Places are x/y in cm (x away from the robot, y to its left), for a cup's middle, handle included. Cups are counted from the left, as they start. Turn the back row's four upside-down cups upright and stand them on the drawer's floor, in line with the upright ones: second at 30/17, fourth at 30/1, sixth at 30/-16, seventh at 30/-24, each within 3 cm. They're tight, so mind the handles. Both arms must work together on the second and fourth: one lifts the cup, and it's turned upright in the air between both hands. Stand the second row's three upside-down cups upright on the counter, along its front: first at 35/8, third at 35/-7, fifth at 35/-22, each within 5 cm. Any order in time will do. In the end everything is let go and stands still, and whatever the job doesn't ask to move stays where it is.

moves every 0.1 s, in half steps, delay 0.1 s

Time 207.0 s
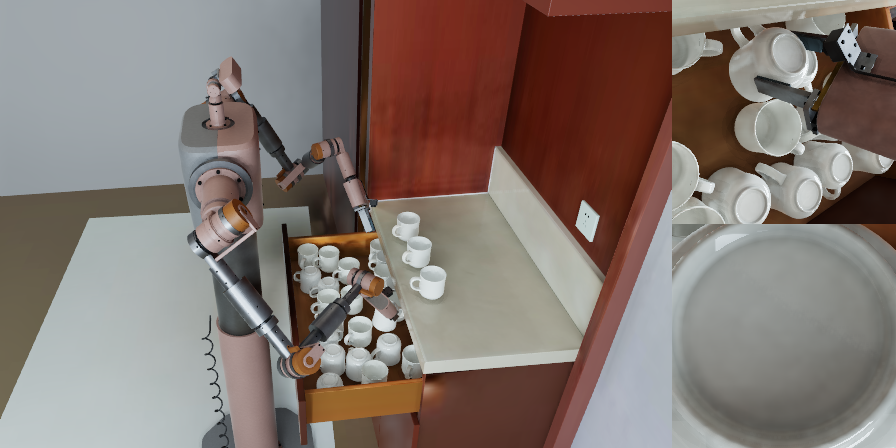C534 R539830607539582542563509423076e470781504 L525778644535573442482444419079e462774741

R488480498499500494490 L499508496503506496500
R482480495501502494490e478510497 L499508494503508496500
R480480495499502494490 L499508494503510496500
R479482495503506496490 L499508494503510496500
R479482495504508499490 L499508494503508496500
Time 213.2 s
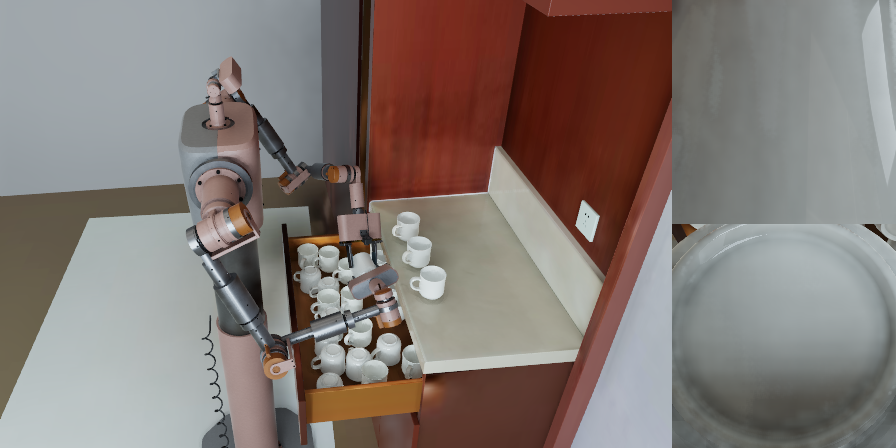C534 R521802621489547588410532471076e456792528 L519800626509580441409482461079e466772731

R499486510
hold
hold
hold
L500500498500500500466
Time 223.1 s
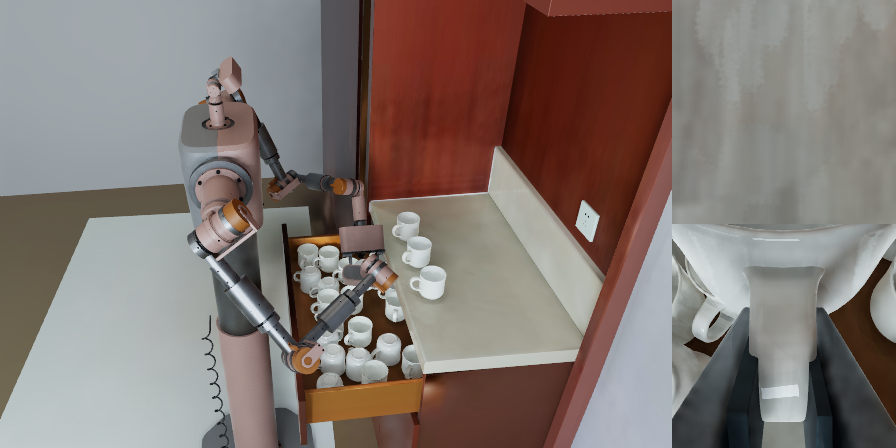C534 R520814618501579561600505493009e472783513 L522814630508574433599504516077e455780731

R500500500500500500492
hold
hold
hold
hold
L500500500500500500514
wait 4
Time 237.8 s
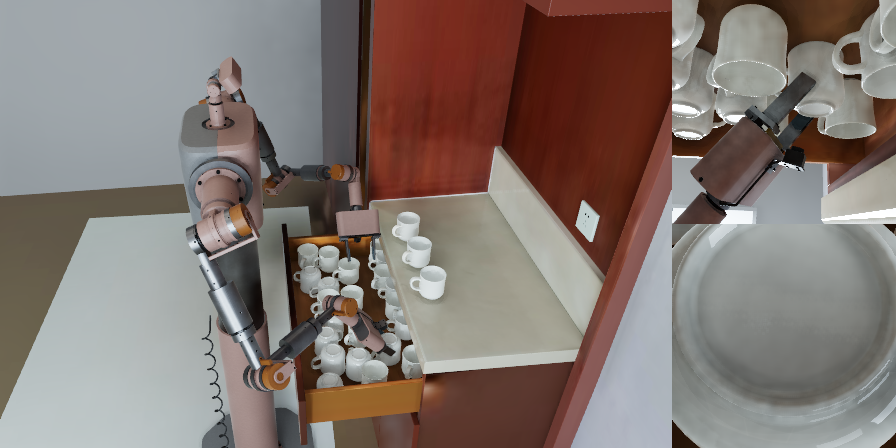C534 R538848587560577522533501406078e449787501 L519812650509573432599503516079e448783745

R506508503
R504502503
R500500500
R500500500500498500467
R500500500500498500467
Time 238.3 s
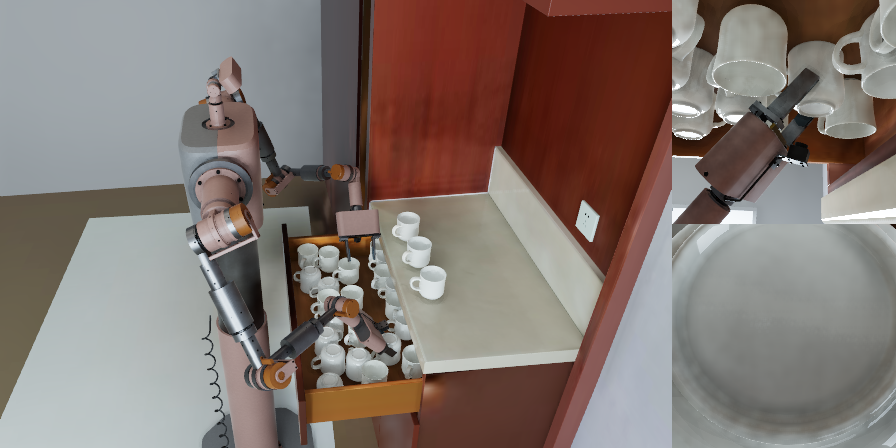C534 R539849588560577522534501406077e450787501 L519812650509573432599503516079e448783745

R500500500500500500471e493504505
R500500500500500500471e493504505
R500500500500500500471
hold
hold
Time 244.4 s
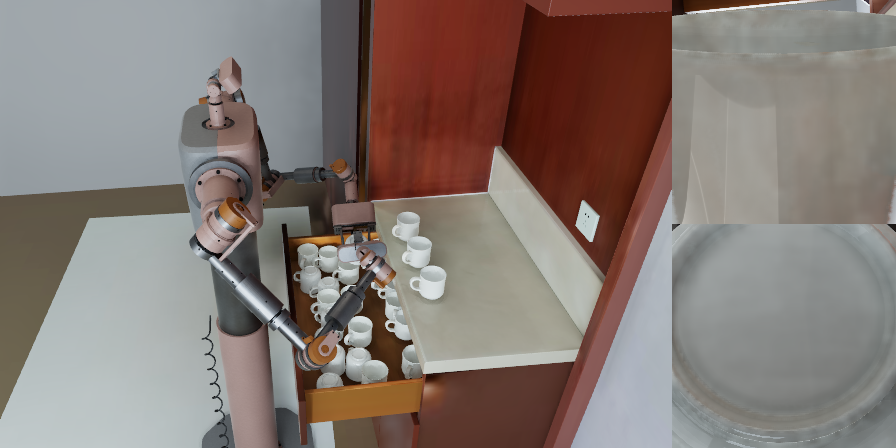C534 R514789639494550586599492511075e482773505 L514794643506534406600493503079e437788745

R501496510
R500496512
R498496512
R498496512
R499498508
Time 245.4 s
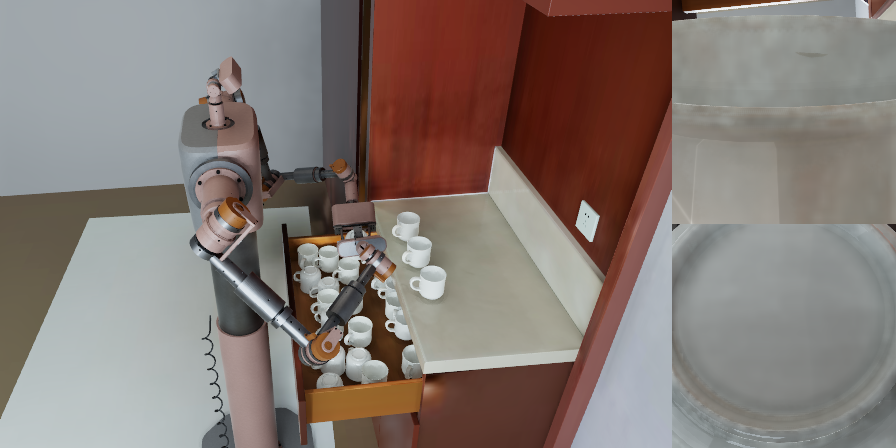C534 R514787643494550586599492511075e483774508 L515794643506533406600492504079e437788745

L500500502500500500466
L500500500500500500466
L500500500500500500470
L500500500500500500470
L500500500500500500470
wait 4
R500500500500500498514
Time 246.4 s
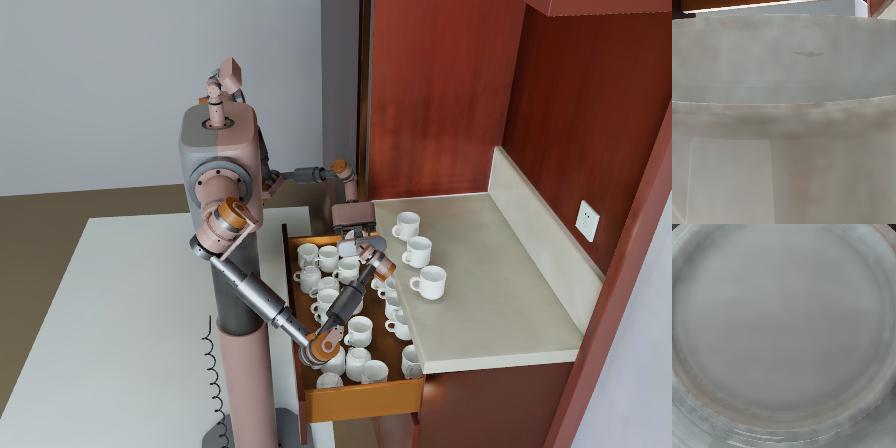C534 R514787643494550586599492511075e483774508 L515794643506533406600492504077e436788745

hold
hold
hold
hold
hold
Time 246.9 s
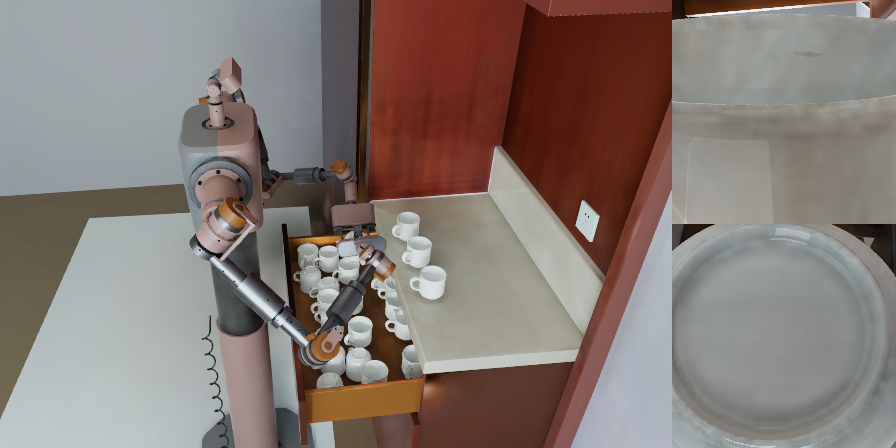C534 R514787643495550587599491512080e483774508 L514795644506534406600493504077e436788745

hold
R501494490
R501488480
R502486474
R503490482
R503492480500500502500
R501492476499500504500
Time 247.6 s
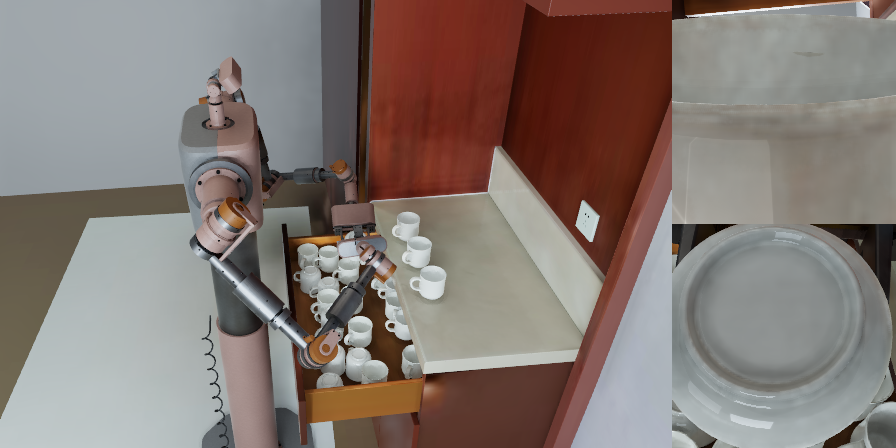C534 R514784639495549587599491511079e483773505 L514795644506534406600493503077e436788745

R502490474497502506500
R502492474
R501492478500502502500
R501494482
R499498490497502504500 L498500502502504484490
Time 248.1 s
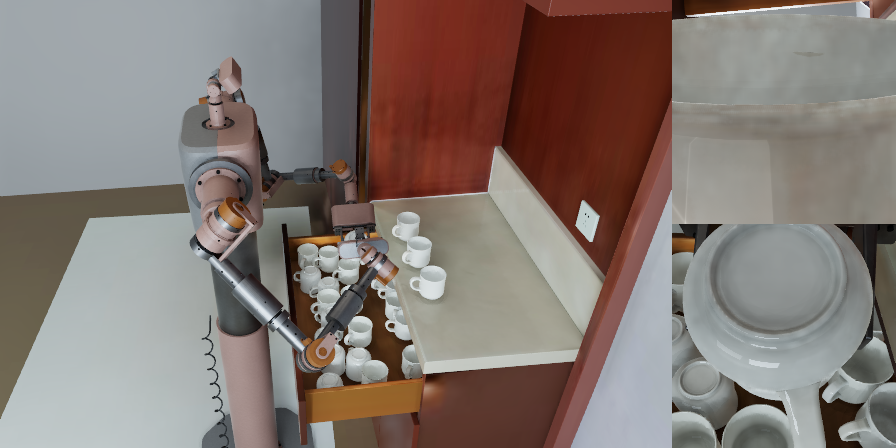C534 R515782633494550586599494510079e482771501 L514795644506534406600493503077e436788745

R501502494497502506500 L500500502502508470490
R499502496 L500502500503510466490
R501504496497502504500 L500502502505510466490
R499504496497502506500 L498502502505508466490
R499504496 L500502502503508466490
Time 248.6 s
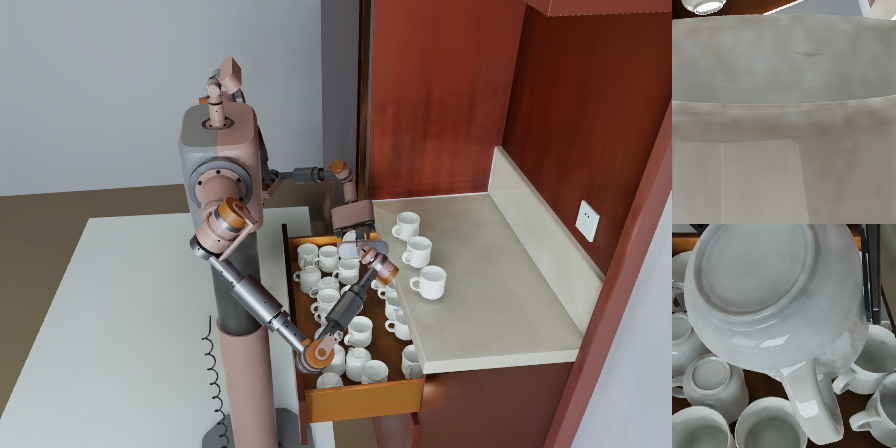C534 R514782632493551586600499508079e482771500 L515794644508534406594465495077e436788746

R501504496497502504500 L500502502503510466490
R501504496 L500502502505510466490
R499504496497500504500 L500502502505510466490
R499504496497502506500 L498502500503510466490e491506495
R501502496 L500502502503508466490e487506494
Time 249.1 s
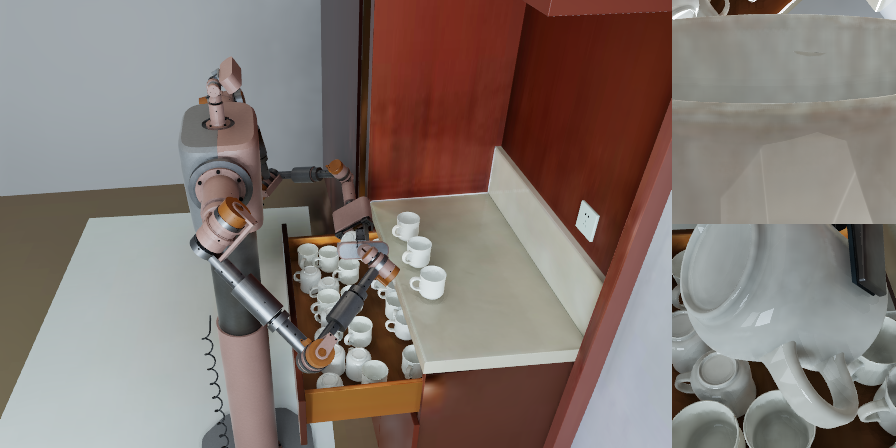C534 R514783631493552585600502507079e482771500 L514795644510535407576436484077e434788748

R501502496499502504500 L498502502505508466490
R499504496497502506500 L500502500505508466490
R499504496 L500502500503510466490
R501504496497500504500 L500502502503510466490
R500504498497502506500 L500502502505508466490
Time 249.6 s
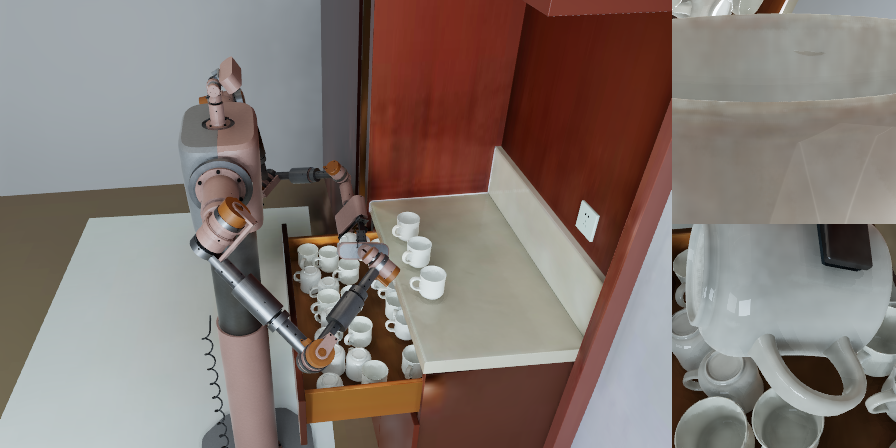C534 R514784630492554584600506506079e482771499 L515795644513534407548416476077e432789748

R498504498e495506503 L498502502505508466490
R498506498499502504500 L498502502503510466490
R500504498 L500502502503510466490e491504495
R498504498497502504500 L500502502505508468490e491506493
R498504498497502506500 L500502502505508468490
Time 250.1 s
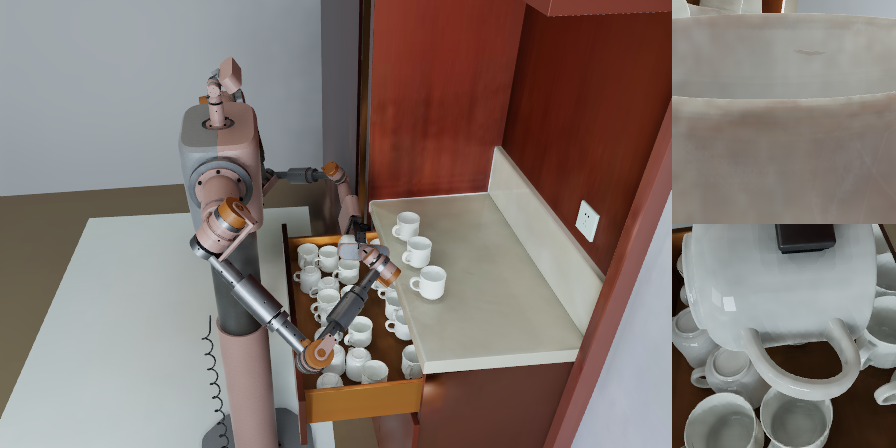C534 R514785629491554584599510504079e482771500 L514796645515534407515406469077e431789750

R500506498 L500500500503510466490
R500504498497502504500 L500502500503510466490
R498504498497502506500 L500502502505508466490
R498504500 L500502502505508466490
R498504500497502504500 L498502502503510466490
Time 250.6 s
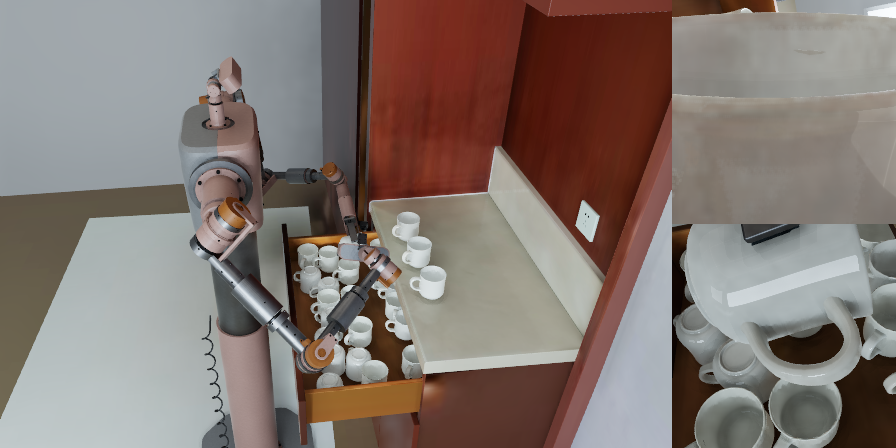C534 R514786629490555583599514502079e482771500 L514795645518531407480408466077e429790750

R498506498497502506463 L498502502503510468490
R498504498497500504463 L500502502505510468490e493504493
R498504498497502504483 L500502502505510466490e491504491
R500504498 L500502500503508466490
R500504498499502504500 L500502500503508466490
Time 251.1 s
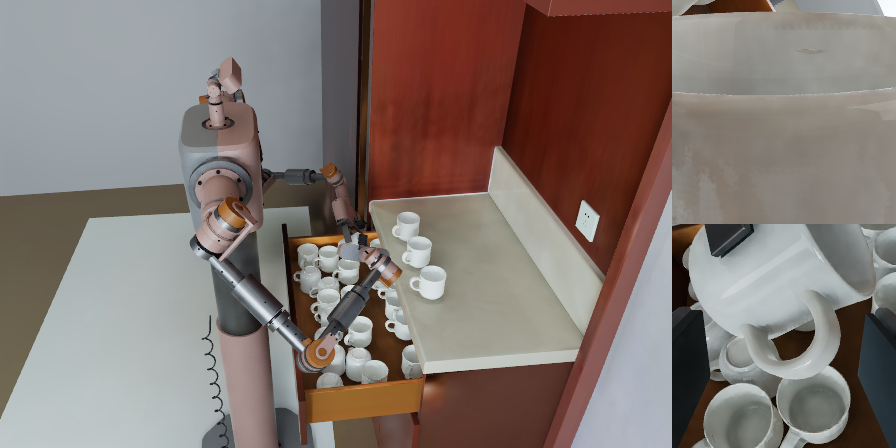C534 R514787628490557582598518500044e482771500 L513796645517529406448422466077e428790751

R498506498497502506500 L500502502503508468490
R498506498 L500502502503510468490
R498504498497500504500 L500502502503510466490
R498504498497502506500 L500502502505508466490
R500504498 L500502502505508466490
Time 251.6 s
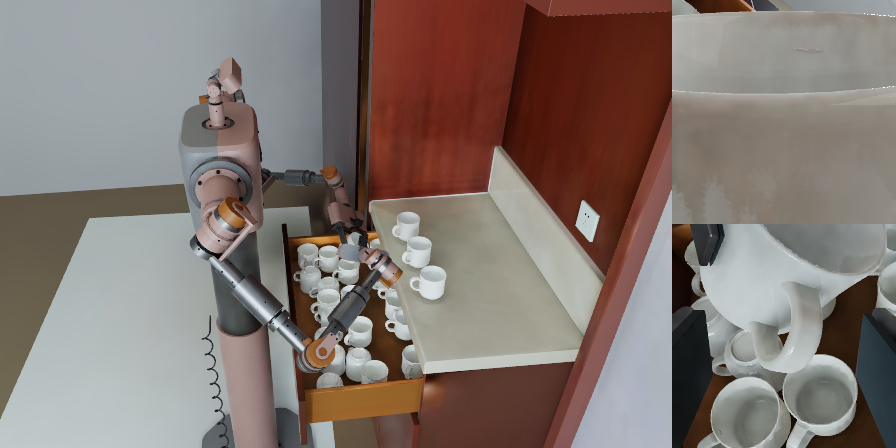C534 R513788628489558581597522498043e482771500 L513796645517526405422445470077e427790751

R500504498499502504500 L500502502503510466490
R498504498 L500502502503510468490
R498506498497502504500 L500502502505510468490e495504489
R498506498497502506500 L500502502505508466490e496504487
L502500500501504482490
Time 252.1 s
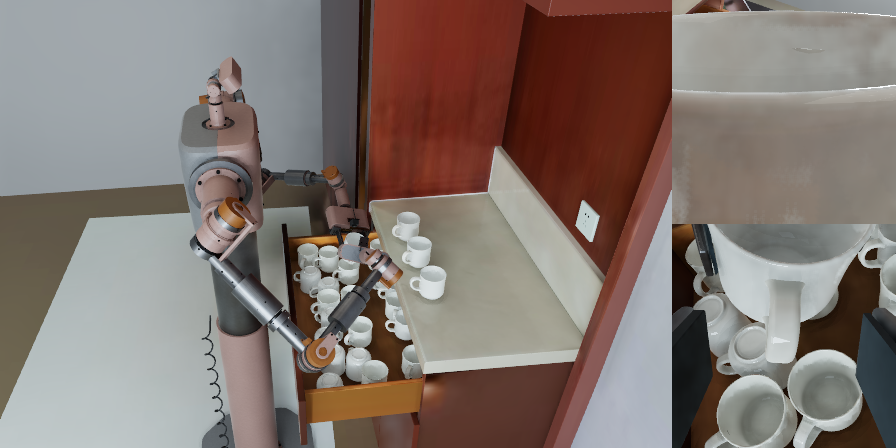C534 R513789627488558580597525496043e482771500 L513797646516525404406475477077e426790751

hold
hold
hold
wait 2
R497514510492498501493
R491528519484498502493
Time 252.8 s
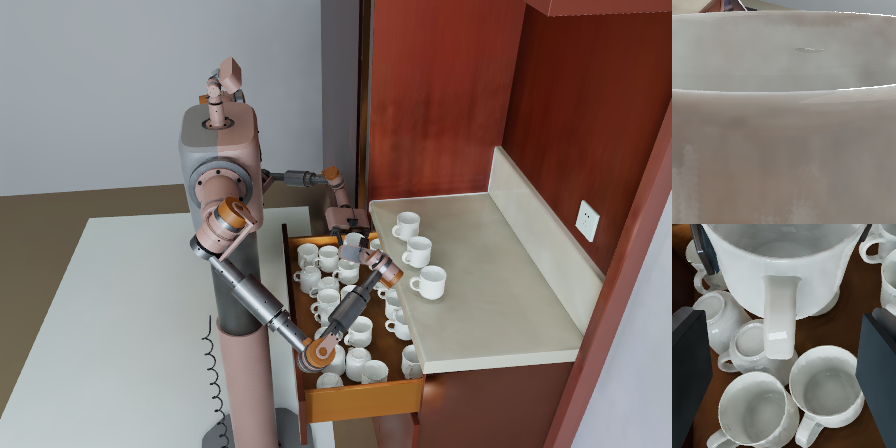C534 R513790627487559579596527495041e483771501 L512797646516524404405479479077e426790751

R488530525484498502500
R489526523488498502500
R493520517492498501500
R496516516
R496514514
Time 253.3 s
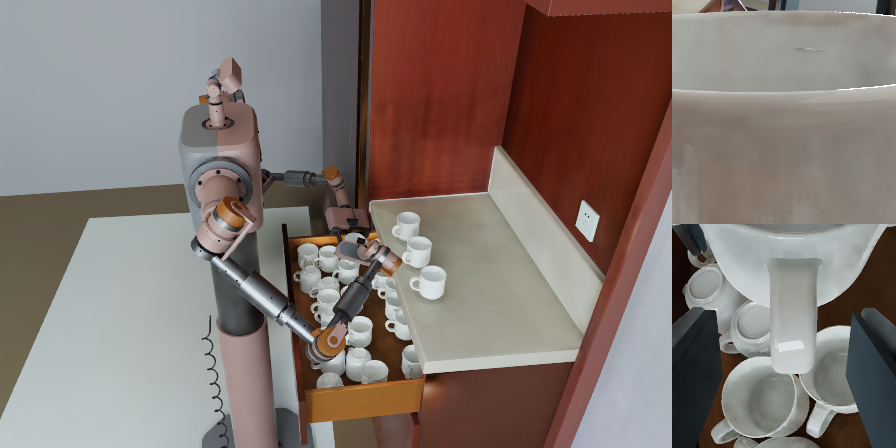C534 R510797632485568572596528494037e488770508 L512797646516524404405479479077e426790751

R496512512
R499508508498500500500
R499506508
R499508508
R497508510
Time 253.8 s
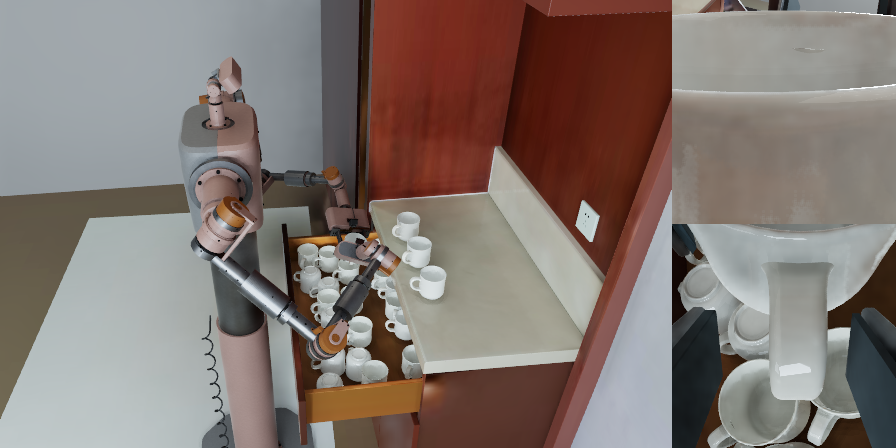C534 R510799635485568571596528494037e488771510 L512797646516524404405479479077e426790751

R497508510
R499506506
R500502502500500500463
R500500500500500500463e493508505
R500500500500500500484e493508505
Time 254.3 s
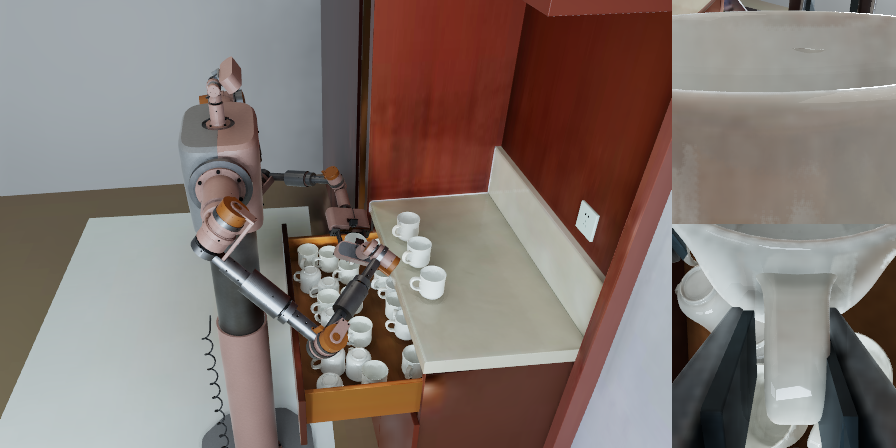C534 R510801636485569571596528493012e488771511 L512797646516524404405479479077e426790751

R500500500500500500492
R500500500500500500492
R500500500500500500492
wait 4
L500500500500500500514
hold
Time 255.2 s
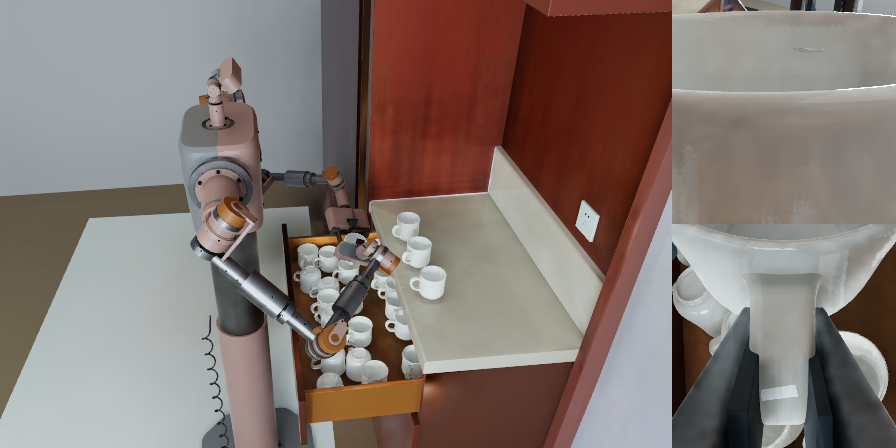C534 R510801636486569571596527493009e487772512 L512798646516524404405479479077e426790751

hold
hold
hold
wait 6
R501502490
R503504482
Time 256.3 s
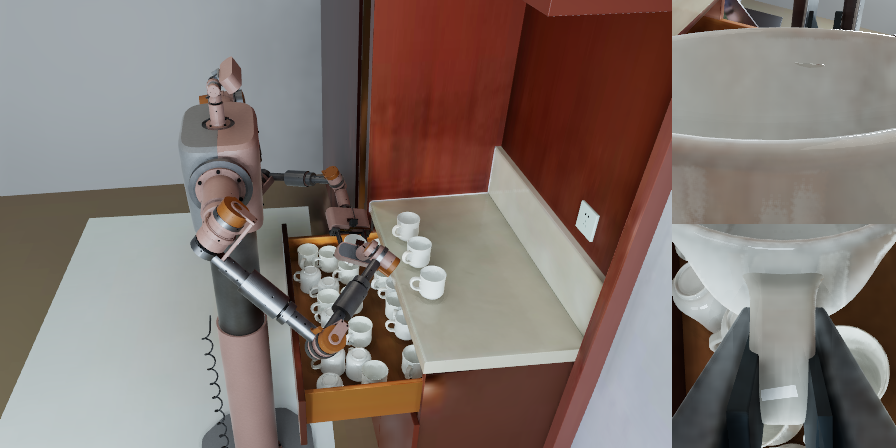C534 R510802636485569571596528493009e487772511 L512797646516523404405479479079e426790751

R503506476
R504508474
R507510465
R509512455
R512516447498512500492
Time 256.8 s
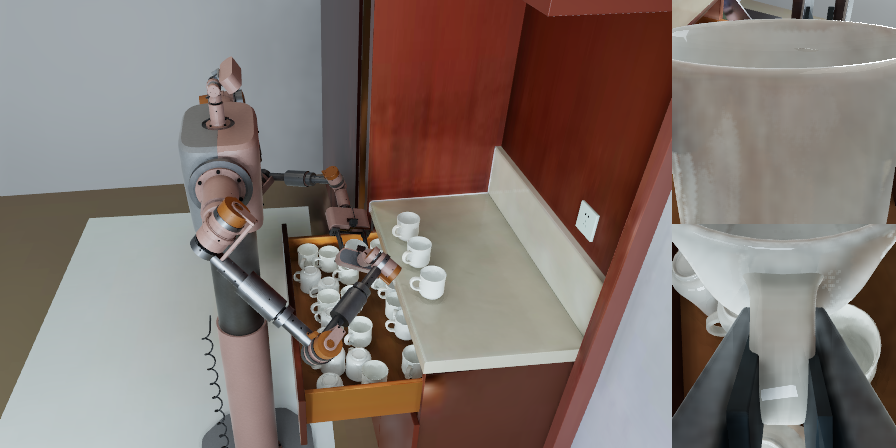C534 R511803629485569571596527494009e484772506 L512797646516523404405479479079e426790751

R516520446496522499492
R515522454495528495492
R514522462493534495492
R509522465493534495492
R511520465493534493492e453516477
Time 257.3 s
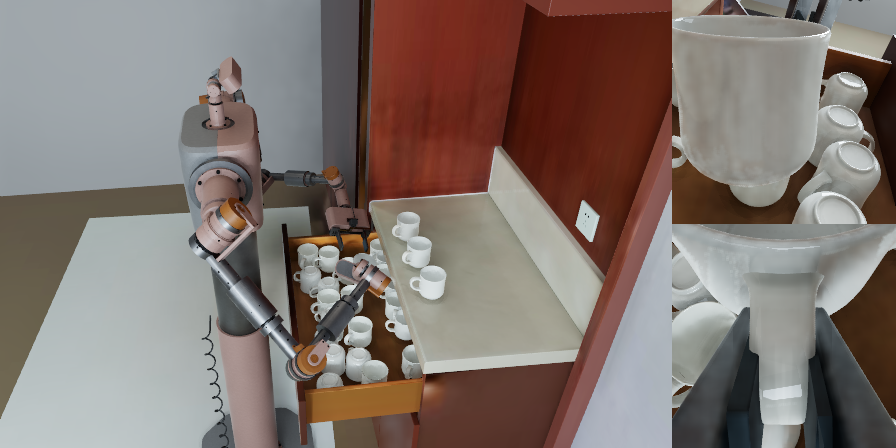C534 R515808617504572569592525469009e475773495 L512797646516523404405479479079e426790751

R511520465493534493492e452518483
R509520465493534493492
R509520465493534493492
R509520465493534493492
R507520467493534493492
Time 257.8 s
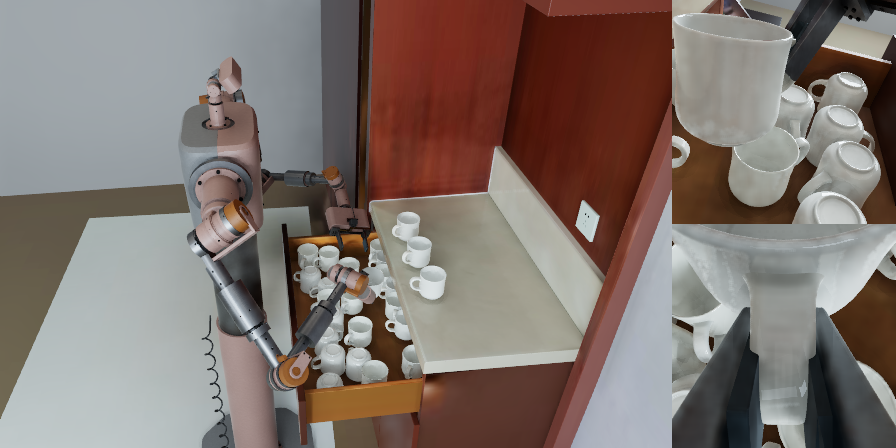C534 R518813608529576559577518439009e464777491 L512797646516523404405479479079e426790751

R505520466493534493492
R505518466493534493492
R505520466493534495492
R505520466493534495492e445534531
R505518466493534493492e442534536
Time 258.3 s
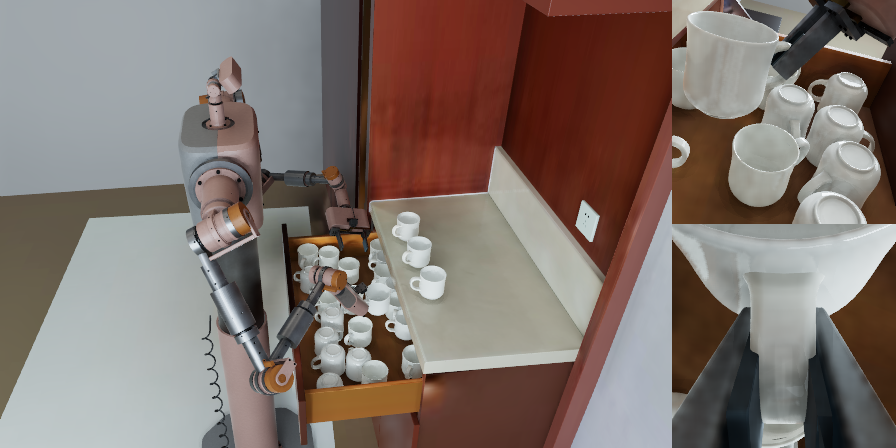C534 R520819598550577540553509416009e453783494 L512797646516523404405479479079e426790751

R507518469495534495492
R509520469495534495492
R518522470495534495492
R524522471492534497492
R519542482495524493492e460520537
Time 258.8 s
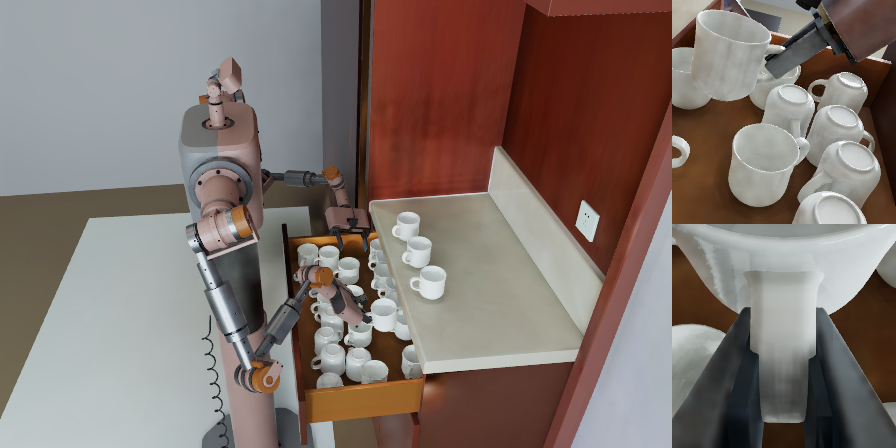C534 R523825589563576517523503403009e443789503 L512797646516523404405479479079e426790751

R511558493500512488492e447512517
R510570497501506492492
R518570503499500494492
R518554503
R534538505497498508492
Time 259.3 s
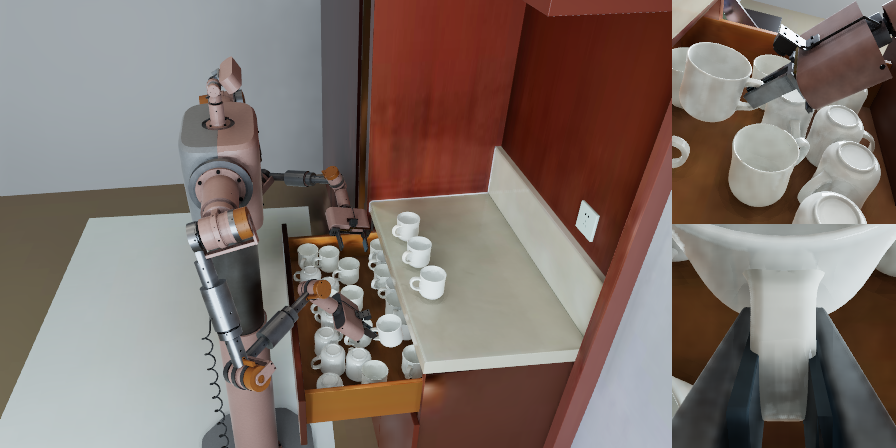C534 R528840588569571511514501401009e437792508 L512797646516523404405479479079e426790751

R551528509497498518492
R543512508498500512492
R538508503499502510492
R538510503498502512492
R530506504499502510492
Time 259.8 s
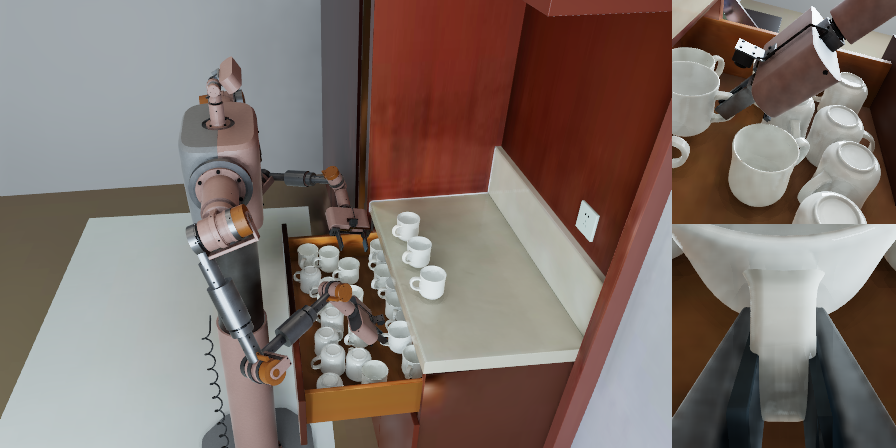C534 R537846589560579510515501401009e446792513 L512797646516523404405479479079e426790751

R524506503
R520512501500500502492e508502515
R518514501
R514510500500502502492
R508508501
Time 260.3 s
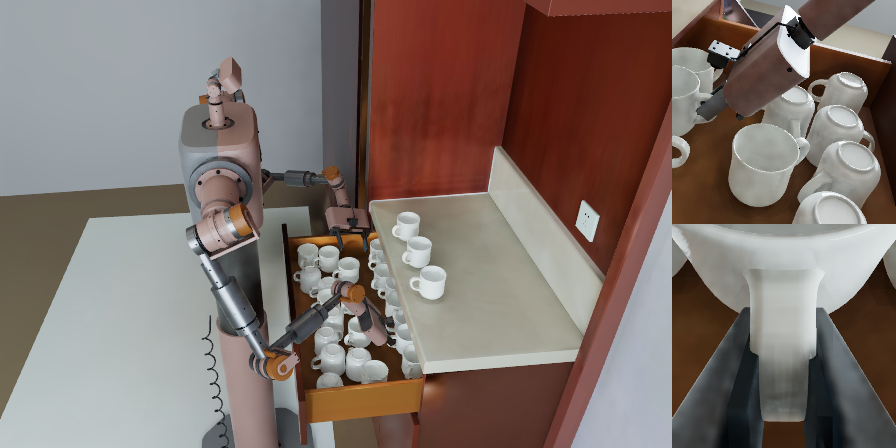C534 R543849590557581509514501401009e451792517 L512797646516523404405479479079e426790751

R508508501500500502492
R508510501
R508510501
R506508499500500502492
R504504499
